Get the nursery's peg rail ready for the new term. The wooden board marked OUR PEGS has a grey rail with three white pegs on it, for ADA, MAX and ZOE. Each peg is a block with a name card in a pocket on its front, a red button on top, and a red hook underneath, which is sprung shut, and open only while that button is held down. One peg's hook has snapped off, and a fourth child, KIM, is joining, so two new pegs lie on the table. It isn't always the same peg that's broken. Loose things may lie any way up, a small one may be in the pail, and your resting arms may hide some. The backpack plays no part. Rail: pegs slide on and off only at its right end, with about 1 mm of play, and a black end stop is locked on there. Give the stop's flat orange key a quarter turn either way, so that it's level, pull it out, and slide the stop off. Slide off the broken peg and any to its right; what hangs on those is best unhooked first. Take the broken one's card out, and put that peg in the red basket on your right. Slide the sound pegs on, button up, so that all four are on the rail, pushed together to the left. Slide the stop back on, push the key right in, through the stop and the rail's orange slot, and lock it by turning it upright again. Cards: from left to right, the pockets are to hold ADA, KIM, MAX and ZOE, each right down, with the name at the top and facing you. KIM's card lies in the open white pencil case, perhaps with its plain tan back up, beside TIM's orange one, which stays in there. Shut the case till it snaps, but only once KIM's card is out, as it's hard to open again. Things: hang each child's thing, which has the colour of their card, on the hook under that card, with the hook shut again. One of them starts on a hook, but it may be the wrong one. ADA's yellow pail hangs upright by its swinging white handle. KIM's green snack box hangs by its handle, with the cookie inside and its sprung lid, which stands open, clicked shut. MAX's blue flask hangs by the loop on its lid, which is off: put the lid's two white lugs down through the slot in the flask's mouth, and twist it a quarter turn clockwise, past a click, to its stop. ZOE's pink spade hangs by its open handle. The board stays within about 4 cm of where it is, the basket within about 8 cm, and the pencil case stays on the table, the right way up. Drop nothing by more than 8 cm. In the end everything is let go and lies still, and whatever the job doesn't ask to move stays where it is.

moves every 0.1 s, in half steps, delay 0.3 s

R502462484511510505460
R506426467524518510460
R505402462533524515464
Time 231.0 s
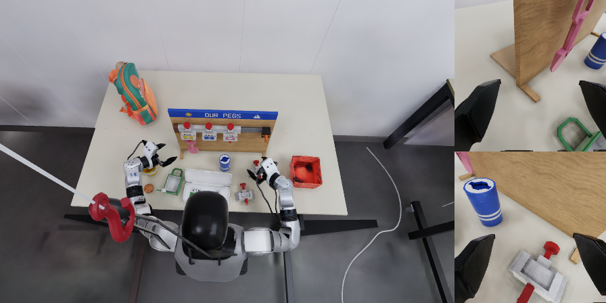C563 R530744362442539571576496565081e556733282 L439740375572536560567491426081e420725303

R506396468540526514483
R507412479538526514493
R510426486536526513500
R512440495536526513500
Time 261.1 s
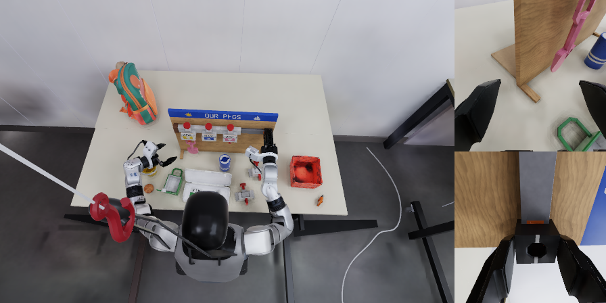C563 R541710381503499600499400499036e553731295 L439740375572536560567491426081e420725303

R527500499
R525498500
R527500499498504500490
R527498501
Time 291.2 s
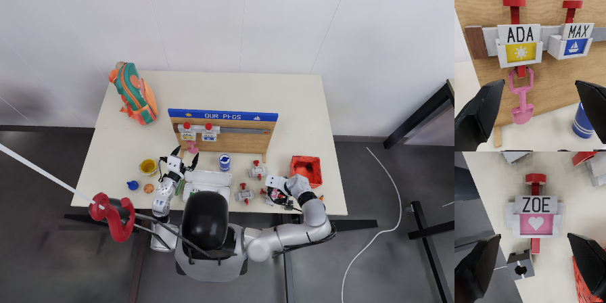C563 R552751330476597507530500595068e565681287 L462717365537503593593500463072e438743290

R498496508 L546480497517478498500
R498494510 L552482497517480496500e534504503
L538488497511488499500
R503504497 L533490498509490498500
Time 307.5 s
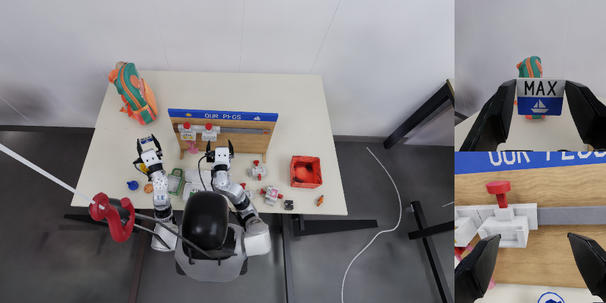C563 R491711372494507600600507506068e519735306 L422700369462477590592499539047e441743296

R479500493498504491500e482492499
R489500495
R493500496
R491498496
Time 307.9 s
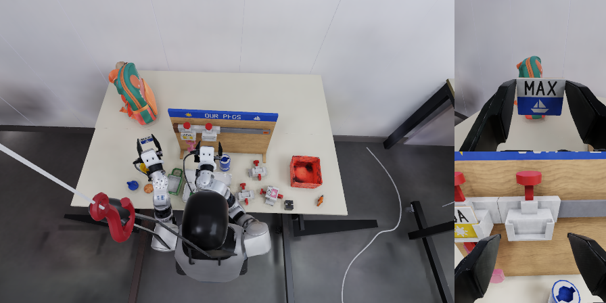C563 R483711370505514599600500495068e508732306 L422700369462477590592499539047e441743296

R490498498
R490498498
R492498498
R494498499
hold
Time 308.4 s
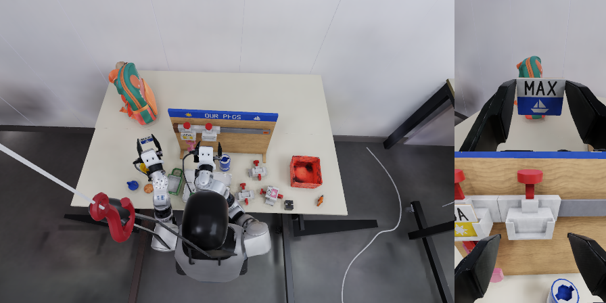C563 R483712370505514599600500495068e508731306 L422700369462477590592499539047e441743296

hold
hold
hold
R499504518502498499500
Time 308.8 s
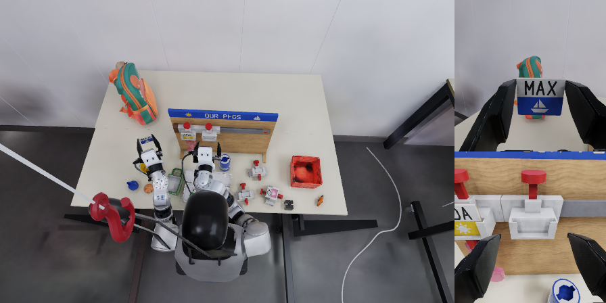C563 R483711370505514599600499495068e508731307 L422700369462477590592499539047e441743296

R500508539504498499500
R502508556
R503508561
R521506538500510502494
R538506514500520502494
R562502499500518502500
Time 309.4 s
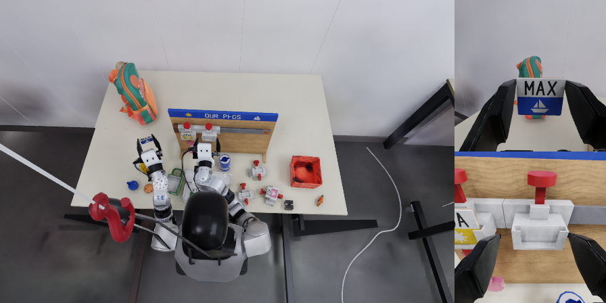C563 R481712376503511599600498498068e509730309 L422700369462477590592499539047e441743296

R579500497500512500500
R565498498
R563498497
R569498497
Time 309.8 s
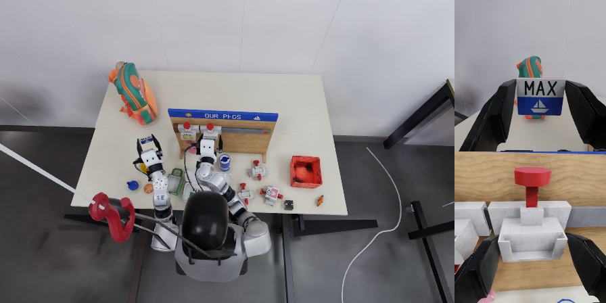C563 R490713379511511599599498489063e512730309 L422700369462477590592499539047e441743296

R562500499
R561498497
R569500497
R563500497
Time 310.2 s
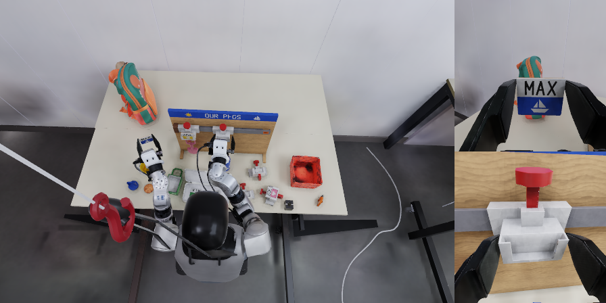C563 R501713379513511599599497487063e519733309 L422700369462477590592499539047e441743296

R563496497
R568498499
R563498497
R565498498
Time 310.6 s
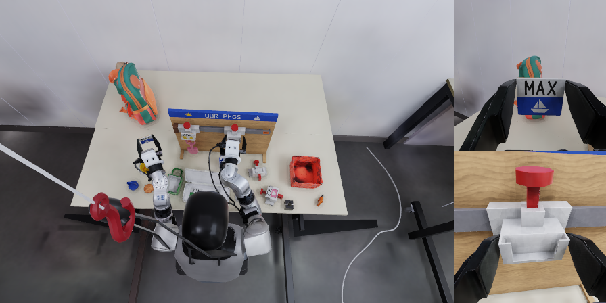C563 R509713378511512599599498489063e526734308 L422700369462477590592499539047e441743296

R571498497
R565498498
R565496496
R567496496
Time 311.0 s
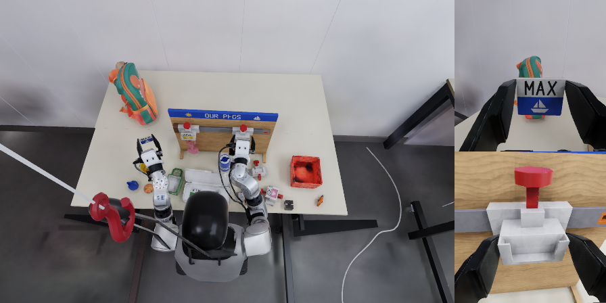C563 R521713378511512599599498489063e532735306 L422700369462477590592499539047e441743296

R565496496
R557494496
R550494496
R552494497
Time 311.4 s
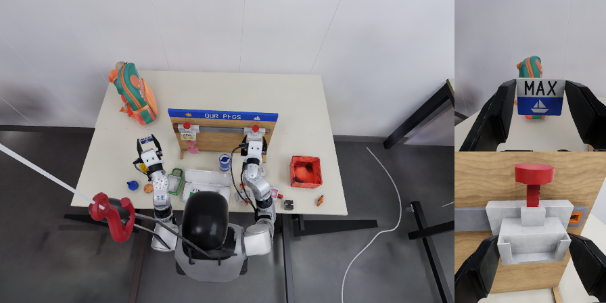C563 R530714378511512599599498489063e539734304 L422700369462477590592499539047e441743296

R542494498
R537496499
R535498499
R533498498
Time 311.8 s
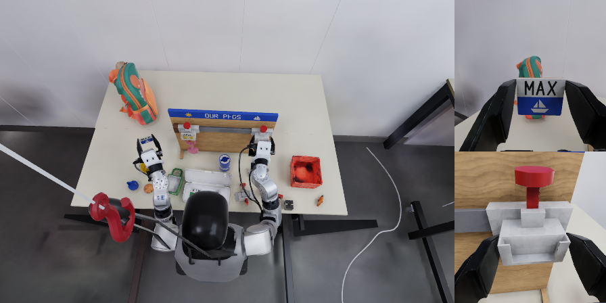C563 R537713378511512599599499490063e544734301 L422700369462477590592499539047e441743296

R532498498
R530498497
R518498501500494498500
R509498504500484498500
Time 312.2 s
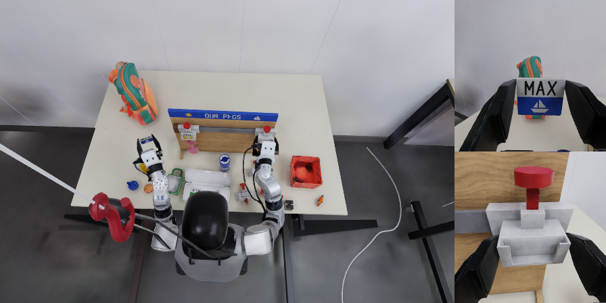C563 R540713378510512599599499490063e546733300 L422700369462477590592499539047e441743296

R508498502500486498460
R508496500500494502460
R513496499500502502460
R513496499500502500460
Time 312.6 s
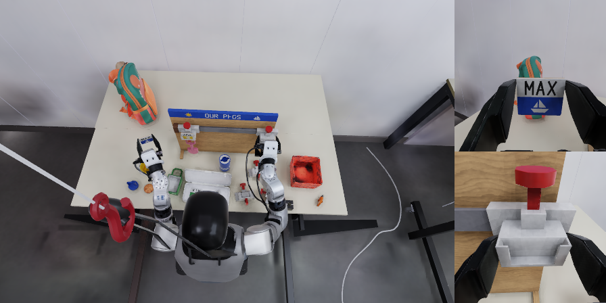C563 R541714378503512599600498497056e548732299 L422700369462477590592499539047e441743296

R513496497500502500460
R513496497
R513496499
R511496499
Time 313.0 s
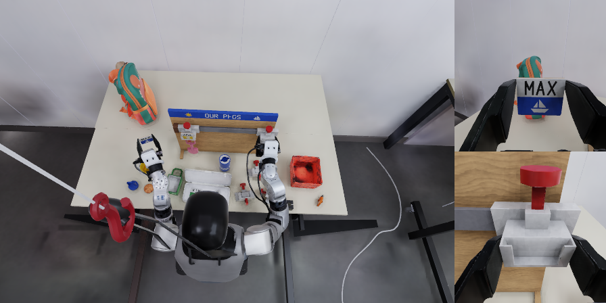C563 R541713378502512599600498498056e549732299 L422700369462477590592499539047e441743296

hold
hold
hold
hold
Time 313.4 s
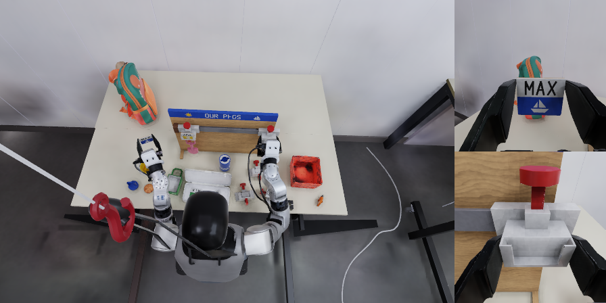C563 R542713378503513599600498497056e550732299 L422700369462477590592499539047e441743296

R502500500
R504500499
R506498500500502500490
R508498502
R512498501498502501490
R516498502
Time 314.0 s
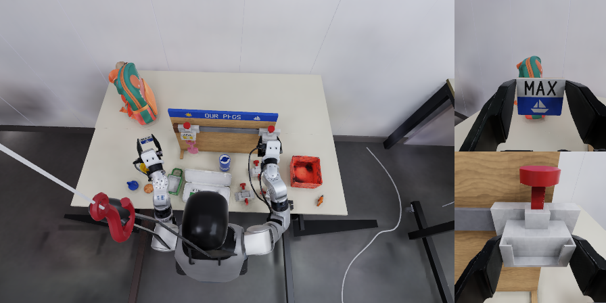C563 R543713378503513599600498497056e550732298 L422700369462477590592499539047e441743296

R514498502
R512498501
R516498500
R516500500
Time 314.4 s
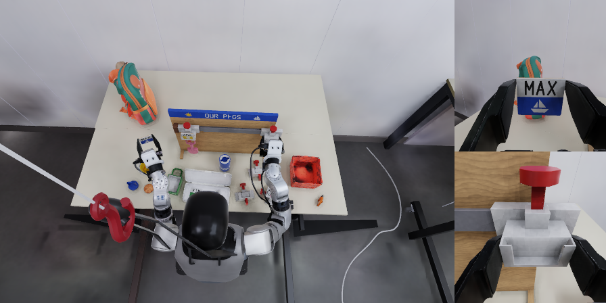C563 R545713378504514599600498496056e551731298 L422700369462477590592499539047e441743296

R516500502
R516498502
R516498500
R518498501
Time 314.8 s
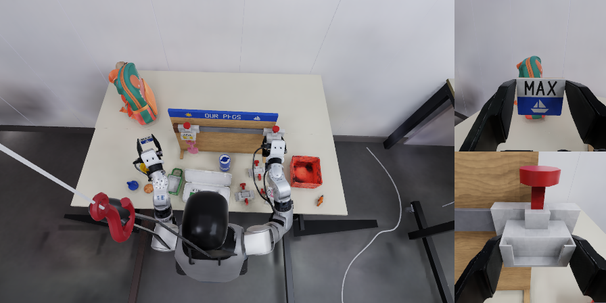C563 R547713378504514599600498496056e552730298 L422700369462477590592499539047e441743296

R518498501
R516498500
R520498501500500500490
R520498501
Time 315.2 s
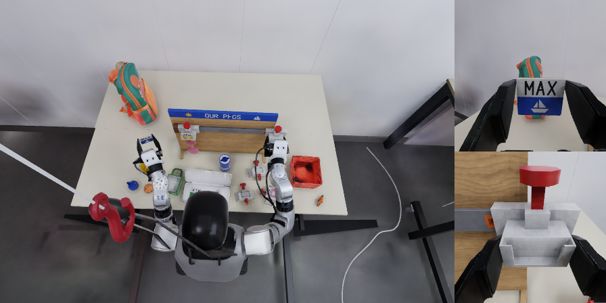C563 R549713378503514599600499497056e553730297 L422700369462477590592499539047e441743296

R518498501
R518500501
R520498501
R520498501
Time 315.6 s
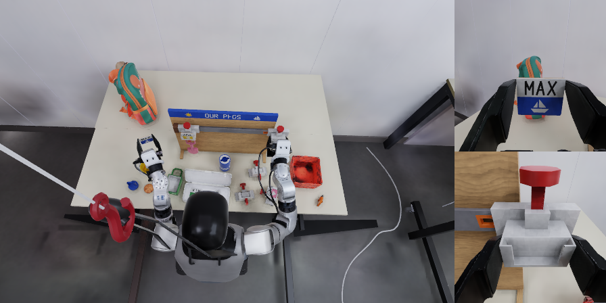C563 R552713378502515599600499498056e554729296 L422700369462477590592499539047e441743296

R516498500
R510498501
R506496500
R506496500
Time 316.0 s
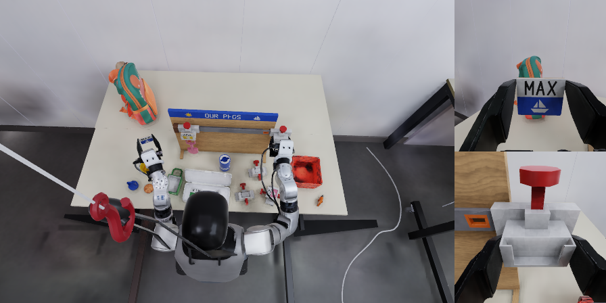C563 R554714378502515599600499498056e555729295 L422700369462477590592499539047e441743296

R506496500
R506496500
R504496501
hold
hold
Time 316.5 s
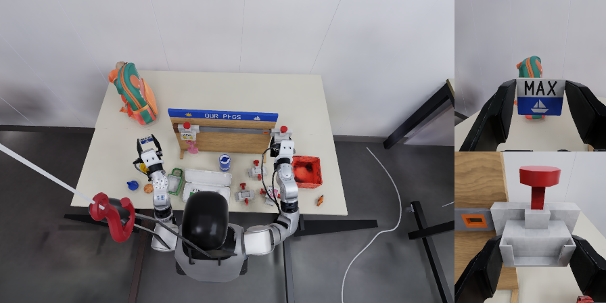C563 R555714378503515599600499497056e556729295 L422700369462477590592499539047e441743296

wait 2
R518500484
R539500469
R541506451490492489490
R527500443484482482490
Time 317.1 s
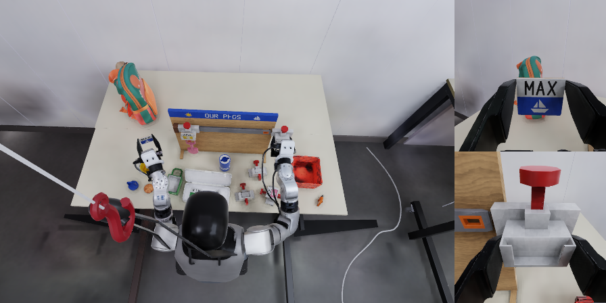C563 R555713378503515599600499497056e556728294 L422700369462477590592499539047e441743296

R516506446477478476490
R509512455473478475490
R511512464474478473490
R515512465474478473490
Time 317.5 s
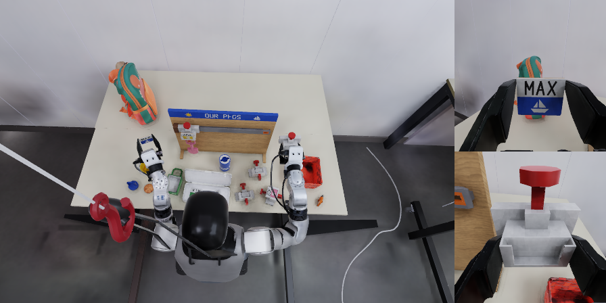C563 R563715368499524597599487504056e563723286 L422700369462477590592499539047e441743296

R522514469474480473490
R526508471476482471490
R525508473476482471490
R527508474476482471490
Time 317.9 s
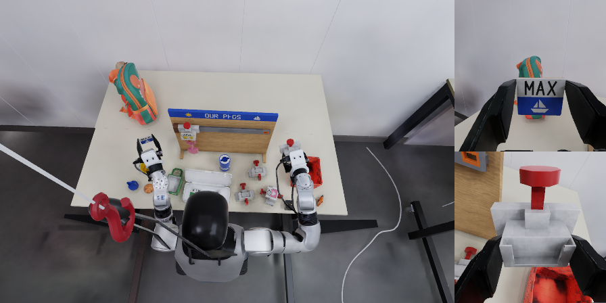C563 R565717362490540591594472522056e568714280 L422700369462477590592499539047e441743296

R530506479477484469490
R532506481477484469490
R531508485476484471490
R529514485474482471490
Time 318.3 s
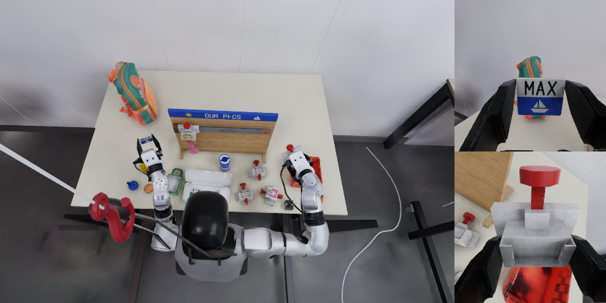C563 R567719358488554583585462537056e570706277 L422700369462477590592499539047e441743296

R532512487474484471490
R532514487475484469490
R534514488474484471490
R532514487474484471490
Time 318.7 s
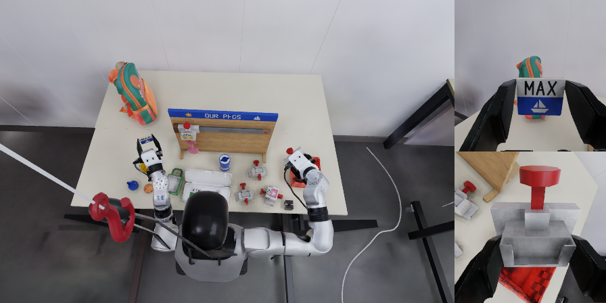C563 R570720355489570571568453556056e570696277 L422700369462477590592499539047e441743296

R534514488474484471490
R534514488473484468490
R538526481470486472490
R540536479467488469490
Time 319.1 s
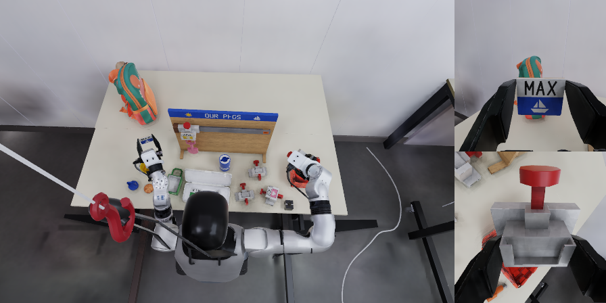C563 R573722354494579560553451570056e569690280 L422700369462477590592499539047e441743296

R546540474463490466490
R541526484467488467490
R540520488470486465490
R542518490471486466490
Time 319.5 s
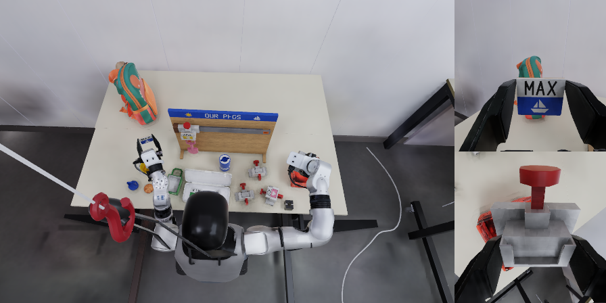C563 R577724353503589546531455584056e569690285 L422700369462477590592499539047e441743296

R539518493471486466490
R538516497471486468490
R535516501471486468490
R536516503471486468490
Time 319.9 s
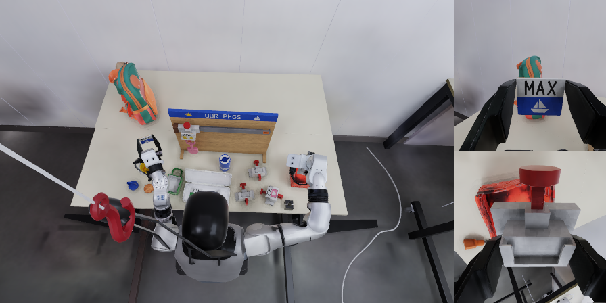C563 R581726352517593533511465593056e568693291 L422700369462477590592499539047e441743296

R536516505471484468490
R536516505471484468490e480490538
R535518509471484468490e477488542
R534522513471484468490
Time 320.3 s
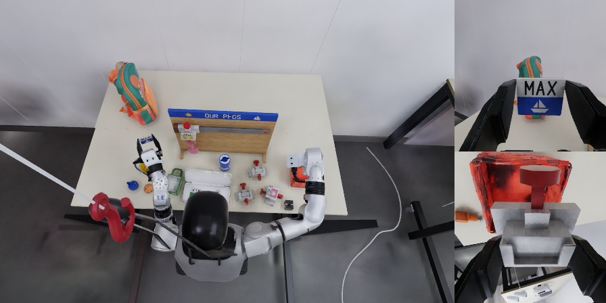C563 R585727355532592522494479598056e565694298 L422700369462477590592499539047e441743296

R527556507475490477490
R527570501486498484490
R519568499494500492490
R510556502
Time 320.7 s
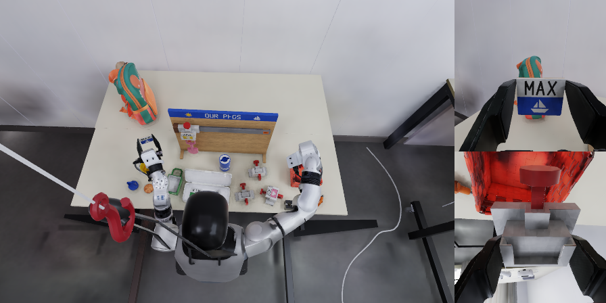C563 R589731358546588513479496598056e562694305 L422700369462477590592499539047e441743296

R505546503
R504542501
R503534503
R506528501
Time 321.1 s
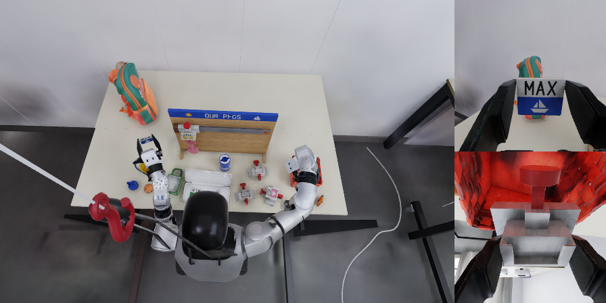C563 R591742357548587510478501597056e560698307 L422700369462477590592499539047e441743296

R504524501
R507520498
R506518500
R504518501
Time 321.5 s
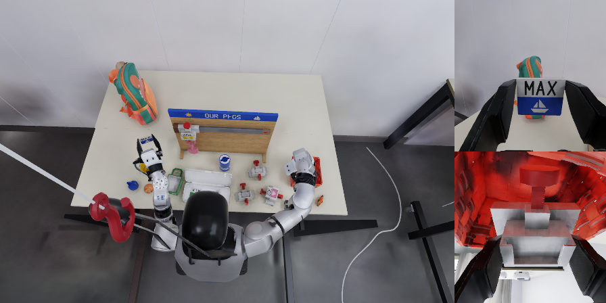C563 R591747358548587511477500597056e560701307 L422700369462477590592499539047e441743296

R507520498
R507514498
R505508497
R505502497
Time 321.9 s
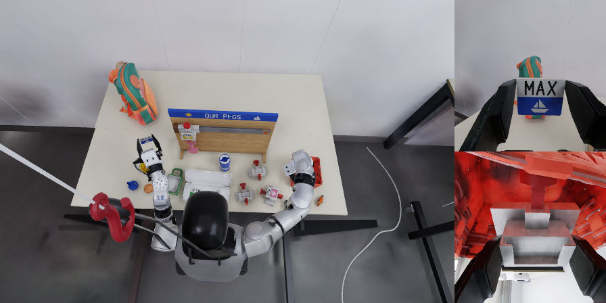C563 R591750358548587511477500597056e560702307 L422700369462477590592499539047e441743296

R507502498
R506500500
R507500498
hold
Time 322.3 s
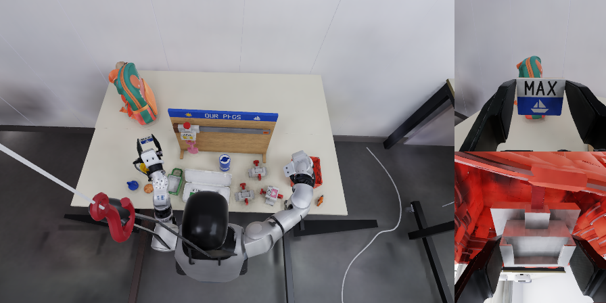C563 R591751358548587511478500598056e560703307 L422700369462477590592499539047e441743296

hold
hold
hold
hold
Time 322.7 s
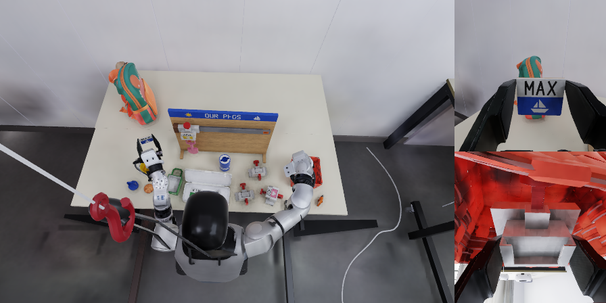C563 R592751357549587510479500598056e560703307 L422700369462477590592499539047e441743296

R500500502500500500514
R500500502500500500512
R500500500500500500510
hold
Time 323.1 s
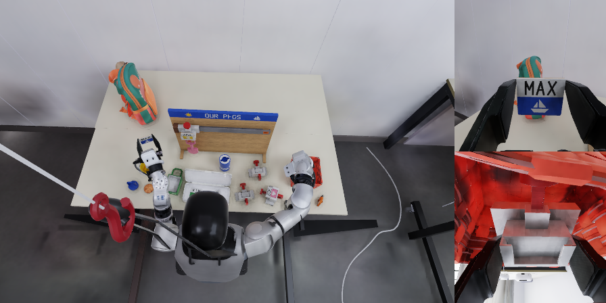C563 R592751358549587510479500598056e559703307 L422700369462477590592499539047e441743296

hold
hold
R500466498
R499430498
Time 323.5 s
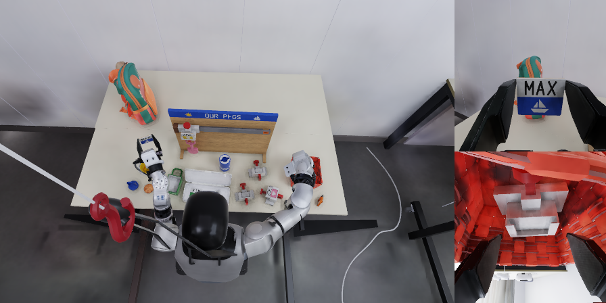C563 R592751358549587510480500598066e559702307 L422700369462477590592499539047e441743296

R486406497500494502513
R477404494499488504513
R453440490495472505507
R439470487494462507500
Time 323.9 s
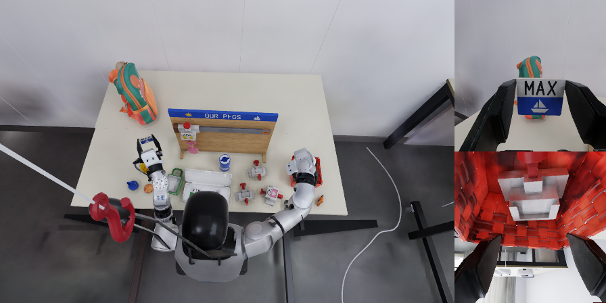C563 R593743357550586510480500598069e560700306 L422700369462477590592499539047e441743296

R430492484494456509500
R422498489495452511500
R425498485493454511500e512476470
R423500487493452511500e508476475
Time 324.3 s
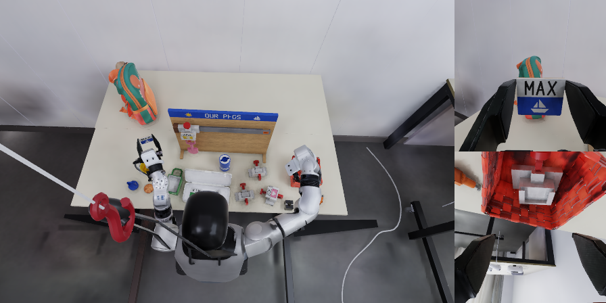C563 R586734354546587515463504593079e564694301 L422700369462477590592499539047e441743296

R425508479489454510500
R425516477487454511500
R425514479487456511500
R427514479487456511500
